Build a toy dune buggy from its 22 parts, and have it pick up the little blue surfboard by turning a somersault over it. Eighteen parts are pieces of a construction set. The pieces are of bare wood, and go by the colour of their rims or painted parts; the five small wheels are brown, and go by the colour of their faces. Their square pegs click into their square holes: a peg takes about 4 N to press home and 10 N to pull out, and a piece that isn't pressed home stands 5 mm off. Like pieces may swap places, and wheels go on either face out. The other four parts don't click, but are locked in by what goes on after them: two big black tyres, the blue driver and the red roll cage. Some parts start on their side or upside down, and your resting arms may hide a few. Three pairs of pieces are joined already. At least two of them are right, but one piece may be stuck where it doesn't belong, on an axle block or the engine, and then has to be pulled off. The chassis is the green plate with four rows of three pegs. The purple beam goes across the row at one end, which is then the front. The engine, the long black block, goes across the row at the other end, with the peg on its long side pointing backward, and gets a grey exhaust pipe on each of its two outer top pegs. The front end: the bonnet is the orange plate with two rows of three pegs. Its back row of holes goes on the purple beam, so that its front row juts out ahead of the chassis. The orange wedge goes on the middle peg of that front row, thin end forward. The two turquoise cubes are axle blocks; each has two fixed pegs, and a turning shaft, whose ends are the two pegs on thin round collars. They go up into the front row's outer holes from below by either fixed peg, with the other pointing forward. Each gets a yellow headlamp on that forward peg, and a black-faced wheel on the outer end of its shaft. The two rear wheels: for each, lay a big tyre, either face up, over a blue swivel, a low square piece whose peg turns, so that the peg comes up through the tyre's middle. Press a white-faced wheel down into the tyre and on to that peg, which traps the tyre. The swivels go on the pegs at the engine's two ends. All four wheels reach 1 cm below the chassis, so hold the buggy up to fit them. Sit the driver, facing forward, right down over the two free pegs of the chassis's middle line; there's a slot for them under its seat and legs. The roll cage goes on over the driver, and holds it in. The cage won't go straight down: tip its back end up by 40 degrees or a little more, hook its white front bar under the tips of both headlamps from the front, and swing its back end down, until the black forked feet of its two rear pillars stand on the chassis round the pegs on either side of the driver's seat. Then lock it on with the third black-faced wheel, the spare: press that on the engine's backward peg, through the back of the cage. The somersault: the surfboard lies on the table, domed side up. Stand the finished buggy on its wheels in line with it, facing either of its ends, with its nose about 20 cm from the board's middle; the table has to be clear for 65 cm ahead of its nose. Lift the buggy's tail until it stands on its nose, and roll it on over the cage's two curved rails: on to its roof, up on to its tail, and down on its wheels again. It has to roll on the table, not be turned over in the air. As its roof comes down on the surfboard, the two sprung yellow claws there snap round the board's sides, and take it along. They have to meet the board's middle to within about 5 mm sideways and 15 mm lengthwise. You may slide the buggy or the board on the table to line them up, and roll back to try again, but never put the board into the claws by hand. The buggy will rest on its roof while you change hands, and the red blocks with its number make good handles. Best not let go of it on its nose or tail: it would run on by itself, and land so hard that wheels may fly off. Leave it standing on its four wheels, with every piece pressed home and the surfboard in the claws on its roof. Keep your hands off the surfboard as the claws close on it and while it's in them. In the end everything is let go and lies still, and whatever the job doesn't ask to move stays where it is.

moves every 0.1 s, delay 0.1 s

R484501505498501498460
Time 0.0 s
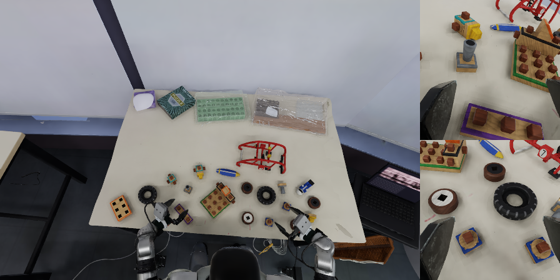C562 R575728287440543567572493569081e590709213 L472736298566529570575469442081e452720222

R468501511495501497460
R448502516492501495474
R439504517489502494493
R433508515487502494500
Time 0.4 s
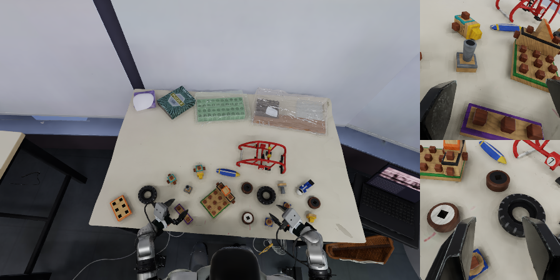C562 R561727295444549567573492568041e589711223 L472736298566529570575469442081e452720222

R434512513485502493500
R435515511484502493500
R437518509483502491500
R448519506485502490500
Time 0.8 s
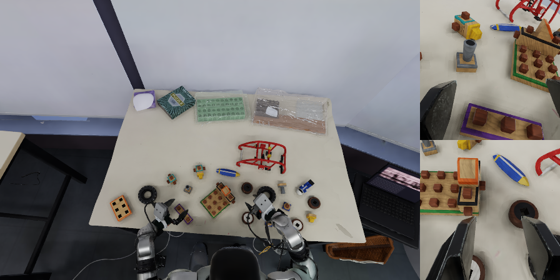C562 R537726304448558562575497566041e581715245 L472736298566529570575469442081e452720222

R459520505487501490500
R473520502490500493500
R480519502494499497500
R491513502498499498500e505495503
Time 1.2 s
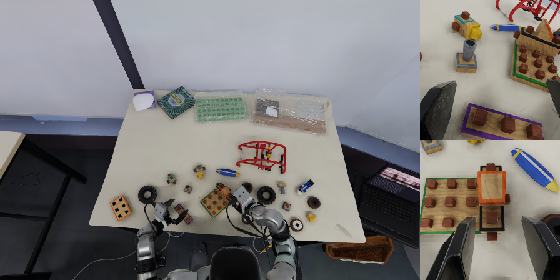C562 R527732306454569556577499564041e571716257 L472736298566529570575469442081e452720222

R494504502e506494503
R496500500
R492497499
R495497500
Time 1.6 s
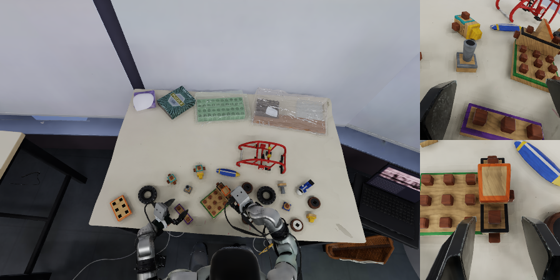C562 R526735306456571555577499564041e572715257 L472736298566529570575469442081e452720222

R496497500
R497498500
R498498500
hold
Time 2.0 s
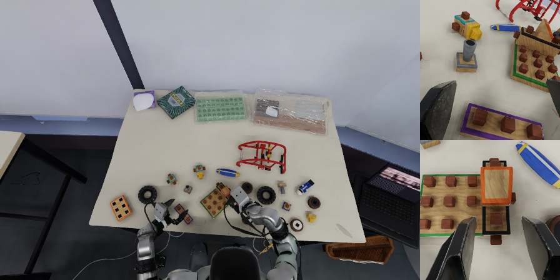C562 R526734306455570555576498565041e572715257 L472736298566529570575469442081e452720222

hold
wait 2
R497507503
R494515505
R495520508
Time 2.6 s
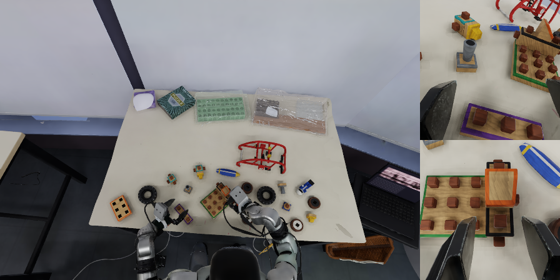C562 R524736307453570554575499566041e572715257 L472736298566529570575469442081e452720222

R498519508
R499516506501501500500
R500511504
R501509504
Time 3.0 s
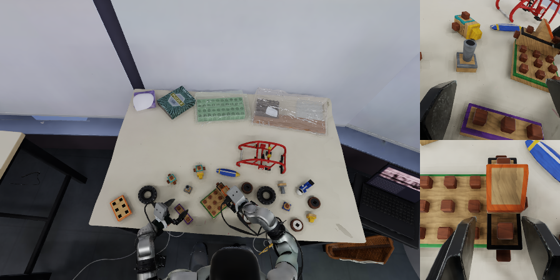C562 R522741308453570554575500566041e572715257 L472736298566529570575469442081e452720222

R501508504
R501509504
R501510504
R501510504
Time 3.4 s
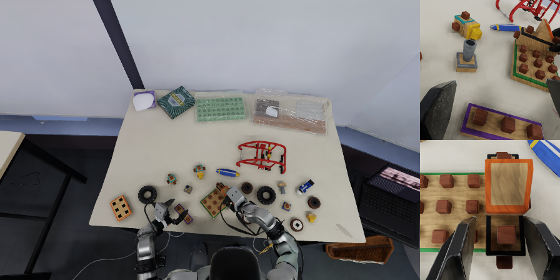C562 R522743309453570554576499566041e572715256 L472736298566529570575469442081e452720222

R500508503
R501505502
R501502501
R502501501
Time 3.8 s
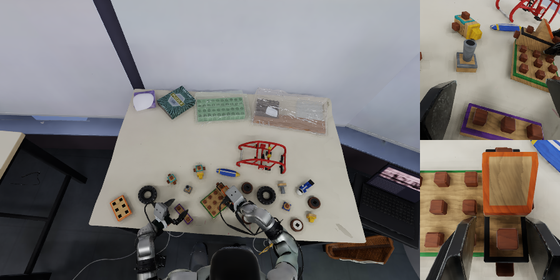C562 R521745310453570554576499566041e572715256 L472736298566529570575469442081e452720222

R502501501
R502501501
R502501501
hold
hold
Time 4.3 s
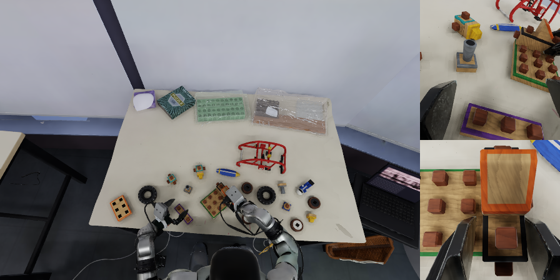C562 R522745310454570555576499565041e572716256 L472736298566529570575469442081e452720222

hold
R500500501500500500477 L503495499506502505475
R500500500500500500477 L505491499512504509475
R500487500499499500487 L510487498521508516486
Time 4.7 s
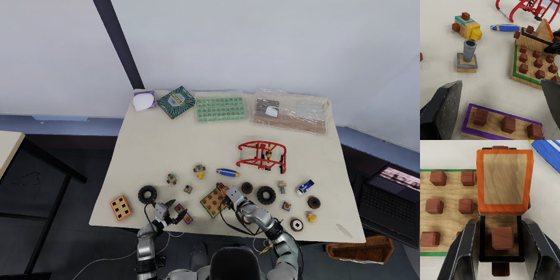C562 R522745310454570555576499565031e572715257 L472735298565528571576475440058e453720221

R500473500500499500487 L514487497526510520500
R499468499502490498487 L517487496529512522500
R497469498505482497490 L517488495530512523500
R500477493507477495490 L518489495529512523500
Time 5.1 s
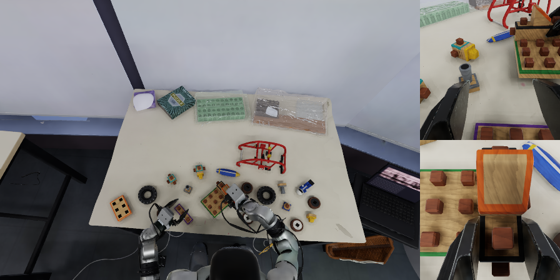C562 R524737310452571552570494571031e574711259 L476730297567520571570514430057e455722219

R499483488506475495490 L517491494528511523500
R500484486508475495490 L518491494528512523500
R501484485508475495490 L518491494529512523500
R502484484508474495490 L518492494529513522500
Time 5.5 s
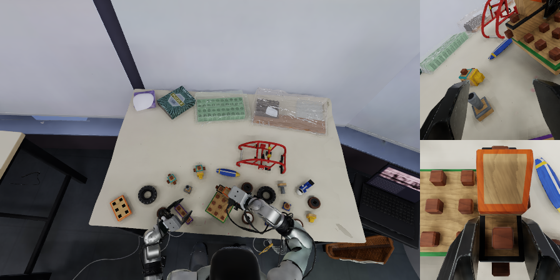C562 R525733306445572542549487586031e581702261 L480727296571514569556549433057e457724220

R502483485508474495490 L518492494529513520500
R503484485509475495490 L518492494530514519500
R503484484509475495490 L518492494530514518500
R504484485509475495490 L516492494530513518500
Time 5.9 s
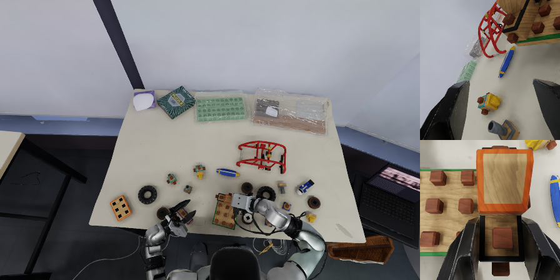C562 R527729299439574528516477596031e587693259 L487723294580507560528584454057e459725226

R504483486509475495490 L516492494530512517500
R504486488508478495490 L516492493530513517500
R504488491507482496490 L516492493530513517500
R503490494505487498490 L516492493530513517500
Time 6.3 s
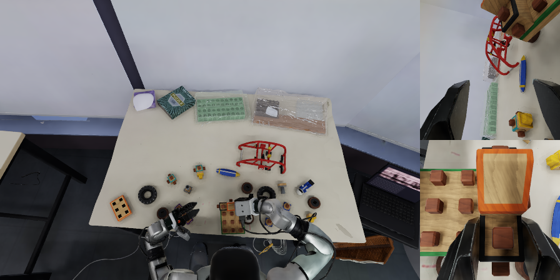C562 R528725293437576516488470595031e590688257 L492720293587503549504599486057e460726233

R503491497504491498490 L516493493529513517500
R501493501503495499490 L516493493528514519500
R501495504503499500490 L516497494526515523500
R501496505 L517495495527515522500
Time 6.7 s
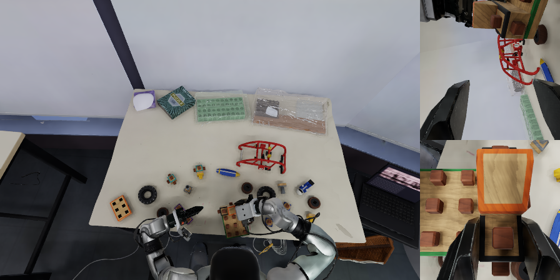C562 R528723292437577512479468592031e591687256 L497717291593505538487598518057e458724239

R501496505 L517495495527515521500
R501496505 L516494495527515521500
R501496505 L515494495527514522500
R501497504 L515494495527514522500e482479510
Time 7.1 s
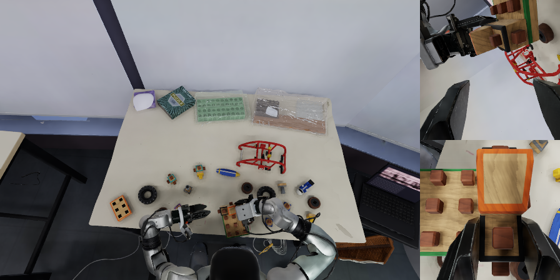C562 R528723292437577513479467592031e591687256 L503714288595520523471577556057e453718245

R500498502 L515493496527514521500e479474509
L517491496527514521500
L518490496526514521500
L516491496525511524500
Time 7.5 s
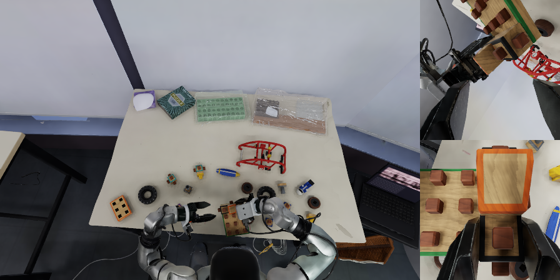C562 R529723293437576514480467592031e591687256 L508711287591537517466546582057e449710250

L514493498524508527500e493466523
L513495497522506528500e494460524
L513495496521506527500
L515496495521507526500
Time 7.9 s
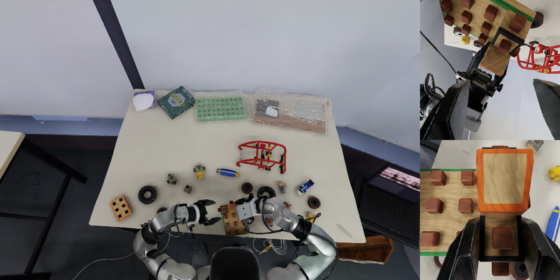C562 R529723293437576514480467592031e591687256 L513707286578558524467505594057e448698259

L512499497520506528500
L508503498517504524500e508454517
L505507500512503520500e509462511
L505509503508501512500
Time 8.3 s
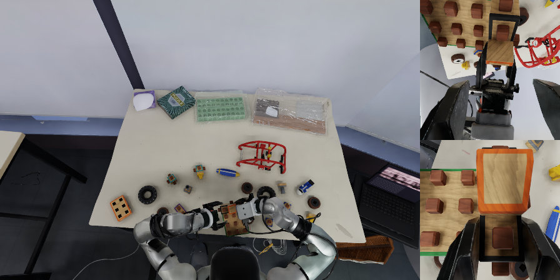C562 R529723293437576514480467592031e591687256 L516706284563570534477475594057e451685266

L508509505505500507500
L506505505502499503500
L503500505
L501496506
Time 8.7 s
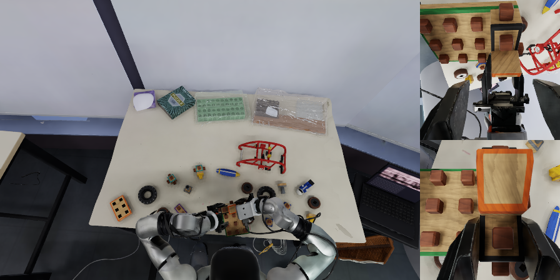C562 R529723293437576514480467592031e591687256 L518710284556574536483468593057e454681268

L501495506502498499500
L501495506502498499500
L501495506502498499500
L501496504
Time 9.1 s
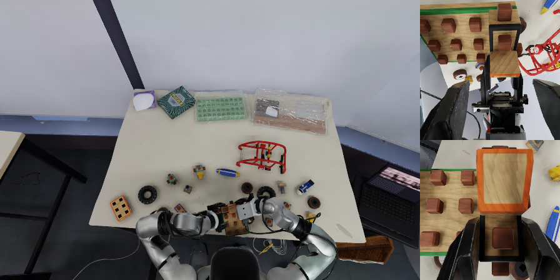C562 R529723293437576514480467592031e591687256 L518709285556574537482467593057e454680269

L501497503
L501499501
hold
hold
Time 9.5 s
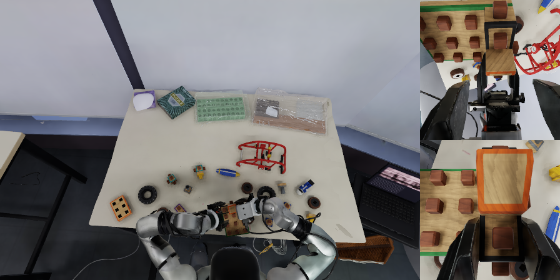C562 R529723293437576514480467592031e591687256 L518709285556573538481467592057e454680269

hold
hold
L502506503500500499500
L505512506500500498500
L504510506
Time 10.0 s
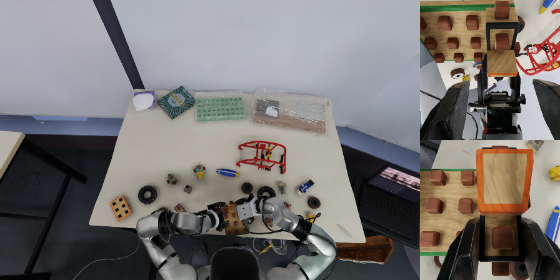C562 R529723293437576514480467592031e591687256 L519710286556573538480468593057e455681269

L506508505
L506507504e501500501
L507509504e502499501
L504507503
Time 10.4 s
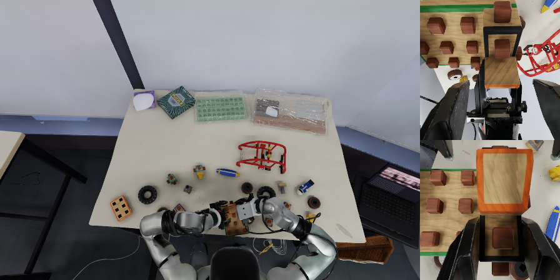C562 R529723293437576514480467592031e591687256 L521714288557572539479467592057e456685270

L505507502
L505506502
L505506503
L504507503
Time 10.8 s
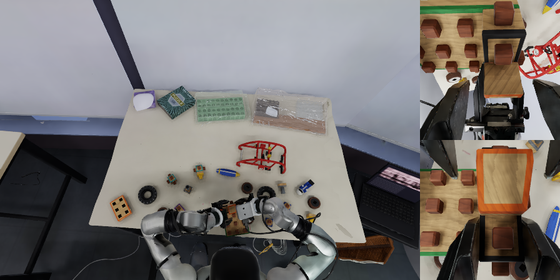C562 R529723293437576514480467592031e591687256 L523716289557572539480467592057e457685271

L503505503
L502503501
hold
Le498496499
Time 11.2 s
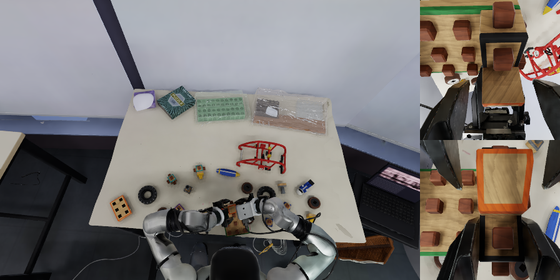C562 R529723293437576514480467592031e591687256 L524717290557572539479467592057e458686271

Le498496499
hold
L500501499500501500461
L500500499500501500461
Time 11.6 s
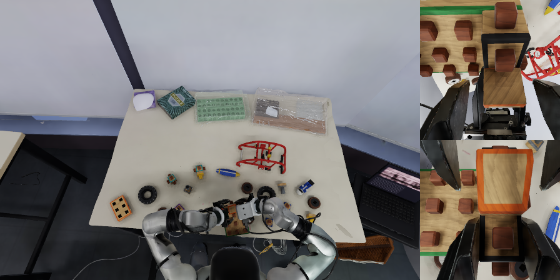C562 R529723293437576514480467592031e591687256 L524717290557572538479467592043e458685271

L500500500500500500475
L500500500500500500488
L500500500500500500488
L500500499500500500488
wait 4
R502502501499501499490 L501498501501500499490
R504504502 L503496501501500498490
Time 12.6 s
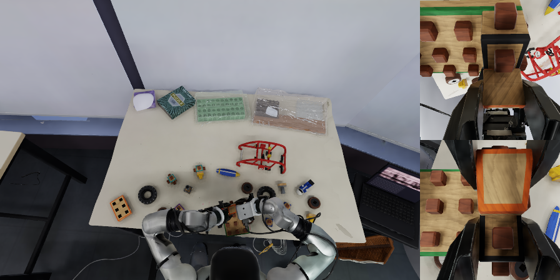C562 R529723293437577514480467592031e591687256 L524717290557572538479468592031e457685271

R506505502499502498490 L504494502502501497490
R507507502498503497490 L506492501502501496490
R508508502498504496490 L507491501502501496490
R509510502498504496490 L507491501502501496490
R509511503497505496490 L508490501502501495490
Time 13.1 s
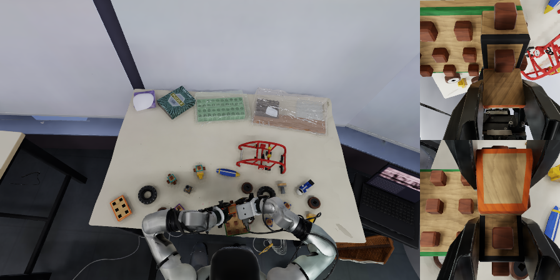C562 R529722293437577514480466592031e591687256 L524717290558572539479467592031e457685271

R510512503497505496490 L508489501502501495490
R510512503497505496490 L508489501502501495490
R510512503497505496490 L508490501502501495490
R510512502497505496490 L508490501502501495490
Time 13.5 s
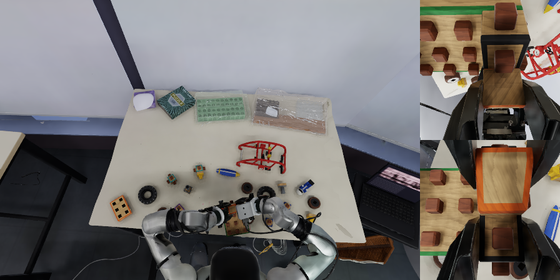C562 R529722293438577515480466592031e591686256 L524717290558572539479467592031e457685271

R510511502497505496490 L508490501502501495490
R510511502497504496490 L508490501502501495490
R510511502497504496490 L508490501502501496490
R509512502497504496490 L507492500501501496490
R509512502497505497490 L505493500501501497490
R509512501497505497490 L504494500501501497490
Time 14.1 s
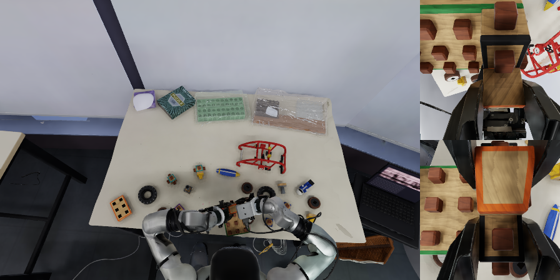C562 R529722293438577515480466592031e591686256 L524716290559571539479467592031e458685271

R508512501497504497490 L504495500
R508512501496504497490 L504496500
R508513501496504497490 L502497501
R508512500496504497490 L501498501
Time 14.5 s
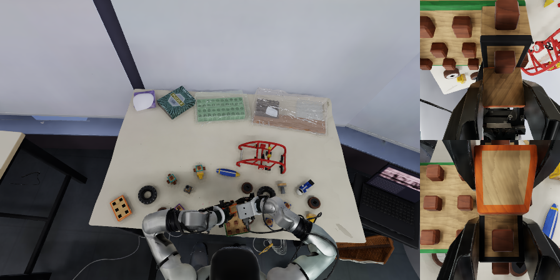C562 R530722294438577515480466592031e591686256 L525715290560570539479467592031e457685271

R507512500496504497490
R507512500496504497490
R507512500496504497490
R507512500496504497490
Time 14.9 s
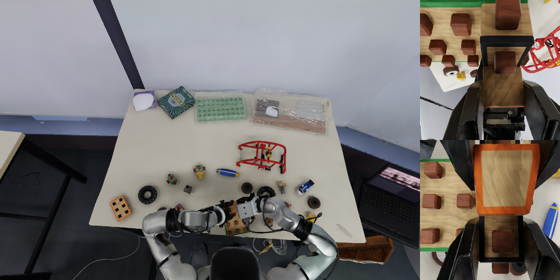C562 R530722294438577516480466592031e591686256 L526714290561569539479467592031e458685271

R507512500496504497490
R507512499496504497490
R507512499496504497490
R507512500496504497490
R506512499496504497490
R507512500496504497490 L500501500498500501490
R507513500496504497490 L501500500496500500490
R509514501496505496490 L501499500496500500490
R510515501496505496490 L503498499498501499490
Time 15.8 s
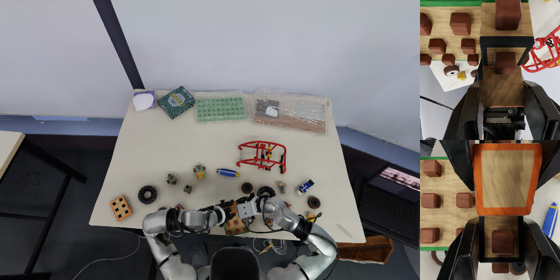C562 R530722294439577516481466592031e591686256 L526714290561570537480468593031e458685271

R510515501496505496490 L502499498501501497490
R509515501496505496490 L502499499503501495490
R509514501496505496490 L502498499505500497490
R509514500496505497490 L501498500506499501490
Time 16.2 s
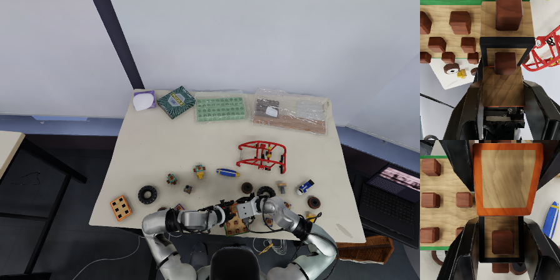C562 R530723294439578516481466592031e591686256 L526714290563568538479468592031e457686271

R510514500496505497490 L501499499502498503490
R510514500496505496490 L501499499498498504490
R510514501495505496490 L501500500497499501490
R510514501495505496490 L500501500498500498490
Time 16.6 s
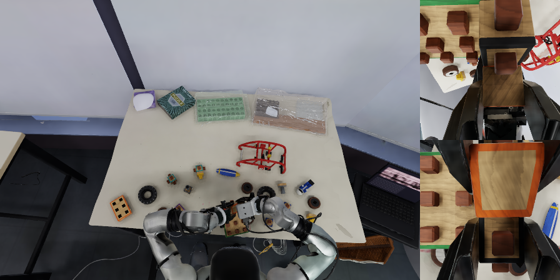C562 R530723294439577516480465592031e591686256 L526713290561569540480464591031e458685272

R510514501496505496490 L500501500499501497490
R509513501496505497490
R509512501497505497490
R509513501496505496490
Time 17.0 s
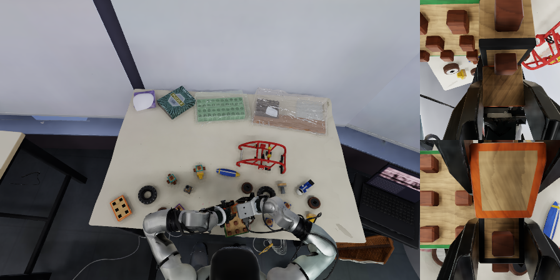C562 R530723294439578516481466592031e591686256 L527713290562568539480466592031e458685271

R509513501496505496490
R510513501496505496490
R510513501496505497490
R510513501496505497490
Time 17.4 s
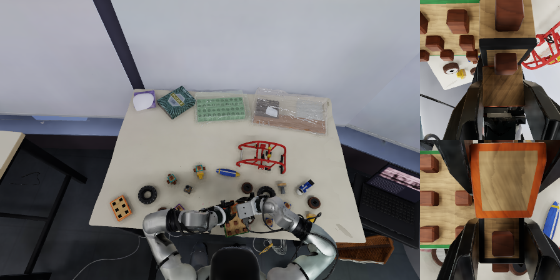C562 R530723294439578516481466592031e591686256 L527713290563568539479466592031e458685271

R509512501496505497490
R510512501496505496490
R510512501496505496490
R510512501496505496490
R510513501496505496490
R510513501496505497490
R510513501496505496490 L500500501496500500490
R510513501496505496490 L500500501493501500490
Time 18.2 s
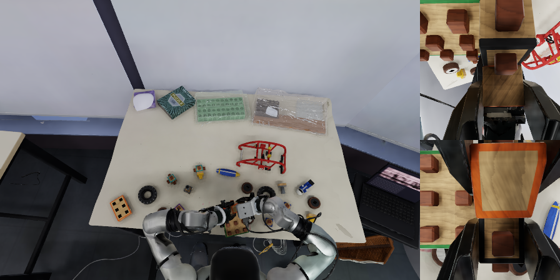C562 R530723294439578516481466592031e591686256 L527713290563568539479467592031e458685271

R512514502496506496490 L502498500494501500490
R508512500497504497490 L498503501497500502490
R502503501 L493514496499501503490
L492515496502501499490
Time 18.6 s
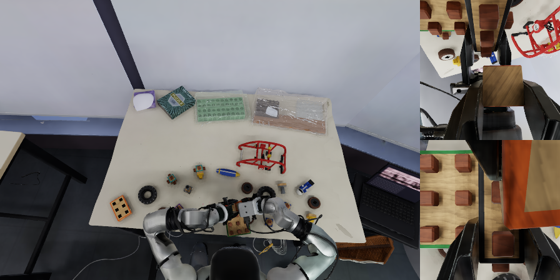C562 R534727295444581516486471595031e591687256 L530708291569562538477469592031e458685271

L492514496506499504490
L494513496507497510490
L494514496499496515490
L492518495490496516490
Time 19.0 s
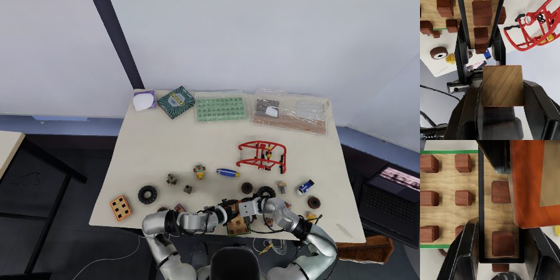C562 R534728295444581517486471595031e591687256 L530708291567558546476459588031e458686271

L492518496489499509490
L492517497492502502490
L493515497496503501490
L492512498498502504490
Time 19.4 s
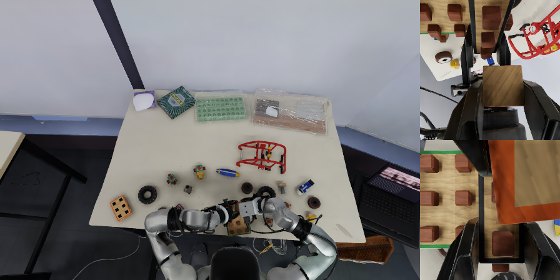C562 R534728295444581517486471595031e591687256 L530709291567562541476465591031e459685272

L493513497498500506490
L492515497497500506490
L492516496496500507490
L492515496496500507490
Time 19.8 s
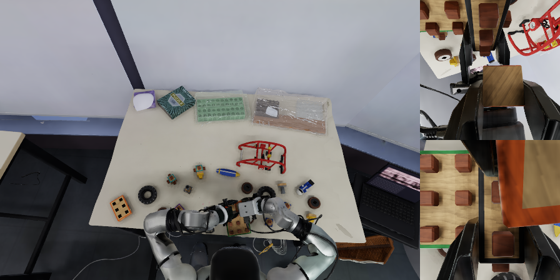C562 R534727295444581517486471595031e591687256 L530708291568561541477465591031e458686272

L493514497497500506490
L496509497498500503490
L498505498
L499502499
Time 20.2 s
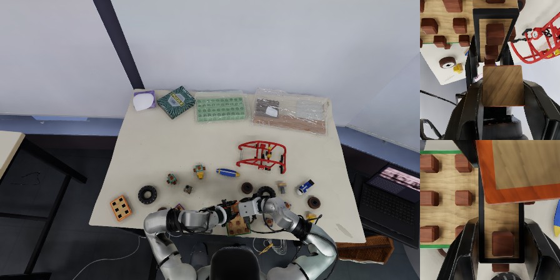C562 R534727295444581517486471595031e591687256 L528711290565565540478466591031e458686272

hold
hold
hold
hold
hold
